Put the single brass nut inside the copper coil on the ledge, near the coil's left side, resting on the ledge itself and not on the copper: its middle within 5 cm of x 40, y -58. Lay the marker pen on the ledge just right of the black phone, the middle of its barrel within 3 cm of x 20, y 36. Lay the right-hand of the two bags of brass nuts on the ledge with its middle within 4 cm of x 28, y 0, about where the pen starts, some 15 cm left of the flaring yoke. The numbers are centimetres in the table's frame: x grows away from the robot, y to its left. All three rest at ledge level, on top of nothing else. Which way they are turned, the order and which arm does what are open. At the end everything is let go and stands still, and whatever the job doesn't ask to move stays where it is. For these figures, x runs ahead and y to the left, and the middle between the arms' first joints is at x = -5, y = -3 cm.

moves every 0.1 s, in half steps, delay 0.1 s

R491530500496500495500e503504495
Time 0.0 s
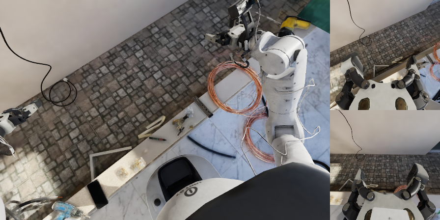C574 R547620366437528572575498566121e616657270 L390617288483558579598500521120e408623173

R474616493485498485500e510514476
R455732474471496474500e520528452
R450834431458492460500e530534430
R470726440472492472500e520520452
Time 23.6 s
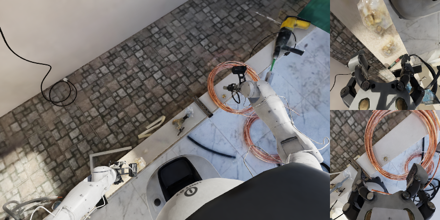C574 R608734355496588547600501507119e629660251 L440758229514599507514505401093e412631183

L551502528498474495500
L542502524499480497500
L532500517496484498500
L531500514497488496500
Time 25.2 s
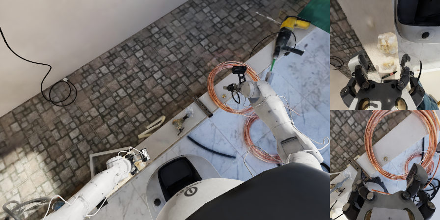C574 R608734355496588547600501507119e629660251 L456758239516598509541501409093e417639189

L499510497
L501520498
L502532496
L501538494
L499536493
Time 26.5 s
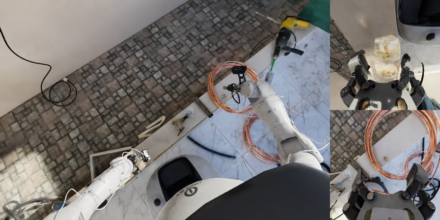C574 R608734355496588547600501507119e629660251 L457771238516598509541501409093e423646192

L500514496
L499508497499502502460
L499504497499502502460
L499502497500502500460
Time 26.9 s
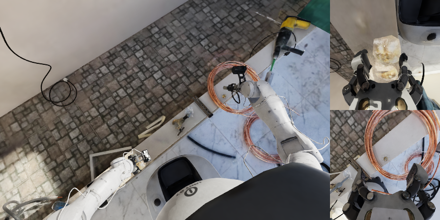C574 R608734355496588547600501507119e629660251 L457773238516598509541501409062e424647192

L499502497500502500460
L499502497500502500460
L499502497500500500460
L499502497500500500460
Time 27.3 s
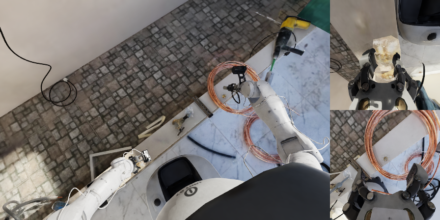C574 R608734355496588547600501507119e629660251 L457773238516598509540501408045e424647192

L499500497500500500460
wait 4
L500490500
L503480504
L515460519
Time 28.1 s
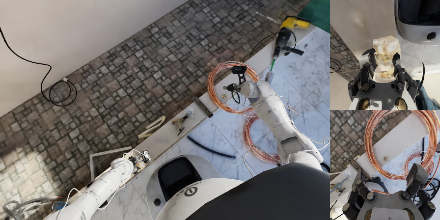C574 R608734355496588547600501507119e629660251 L457771237516598508540501408045e423645192

L525446533
L538452549
L543464556
L550478560
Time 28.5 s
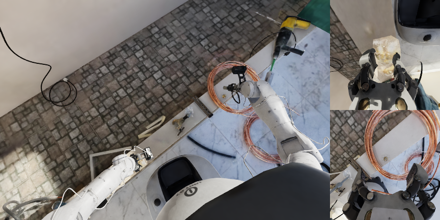C574 R608734355496588547600501507119e629660251 L464763244516598508540501409045e424645195

L554484562
L552492561
L551494562
L550496560
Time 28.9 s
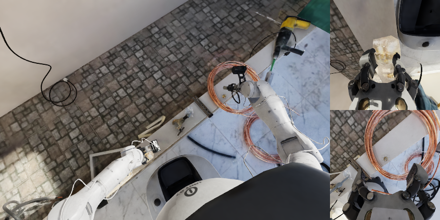C574 R608734355496588547600501507119e629660251 L473763254516598508540501408044e429647202

L550496560
L547500556
L544504554
L536508543
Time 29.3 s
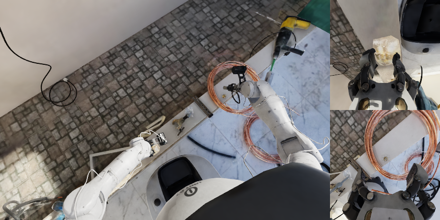C574 R608734355496588547600501507119e629660251 L481763264516598508540501408044e438650209

L532512534
L525514526
L522516523
L515514519
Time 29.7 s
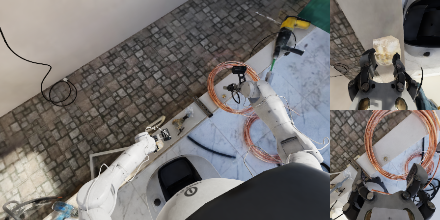C574 R608734355496588547600501507119e629660251 L486767269516598508540501408044e445652213

L511514513
L508512511
L508512506
L508510506
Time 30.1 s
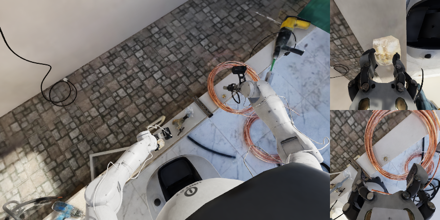C574 R608734355496588547600501507119e629660251 L487770270516598509540501409044e450654215

L508510506
L508510506
L506510505
L504506505
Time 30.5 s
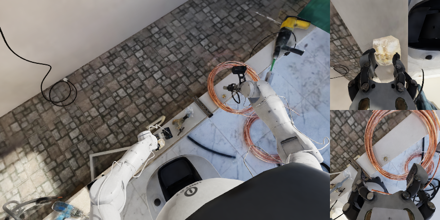C574 R608734355496588547600501507119e629660251 L488772271516598509540501409044e453655215

L504500505
L506498505
L506498505
L504496505
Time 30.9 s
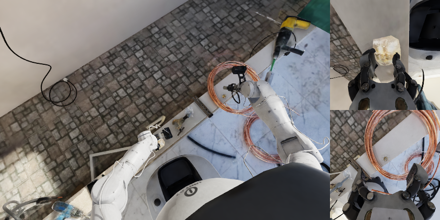C574 R608734355496588547600501507119e629660251 L488773271516598508540501409044e454655216

L505496503
L505498503
hold
hold
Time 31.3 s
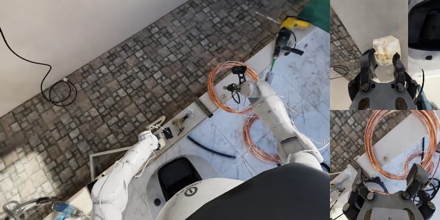C574 R608734355496588547600501507119e629660251 L488773271516598508540501408044e454655216

hold
hold
L501498503500500500540
L499498502500500500540
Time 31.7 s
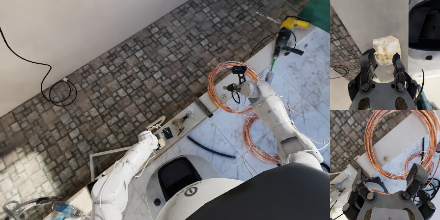C574 R608734355496588547600501507119e629660251 L488773271516598509540501408059e454655216

L500498500500500500540
L498500499500500500521
L498500499499500502507
hold
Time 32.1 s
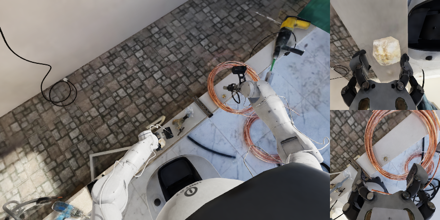C574 R608734355496588547600501507119e629660251 L488772271516598509540501408089e453655216

L498488499
L500478500
L497448501
L495424497
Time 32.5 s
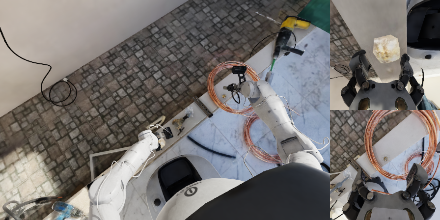C574 R608734355496588547600501507119e629660251 L488768270515599508540501408089e448652215

L486402493501500498531
L477392484501500498531
L466398478503502499519
L463408472
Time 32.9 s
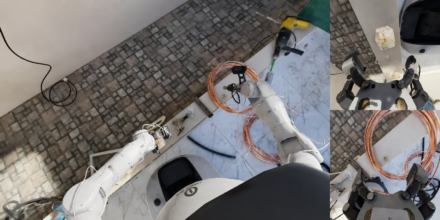C574 R608734355496588547600501507119e629660251 L483748267516598508540501408119e434645210

L468434474
L477454484
L490478493
L496494498
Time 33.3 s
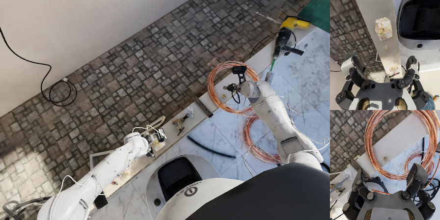C574 R608734355496588547600501507119e629660251 L478738264516598509540502408119e425639205

hold
hold
hold
hold
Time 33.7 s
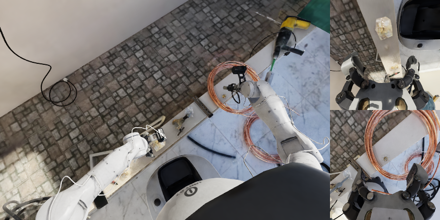C574 R608734355496588547600501507119e629660251 L478738264516598509540502408119e424639205

hold
hold
hold
hold
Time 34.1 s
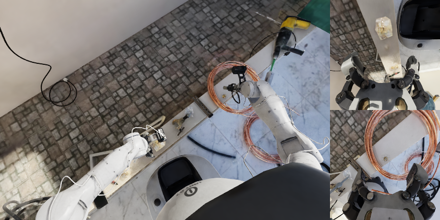C574 R608734355496588547600501507119e629660251 L478738264516598509540502408119e424639205

hold
hold
hold
hold
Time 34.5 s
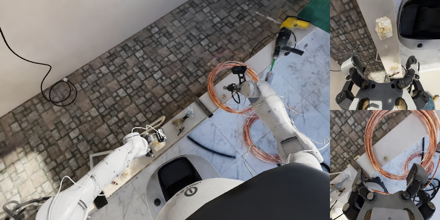C574 R608734355496588547600501507119e629660251 L478738264516598509540502408119e424639205

done
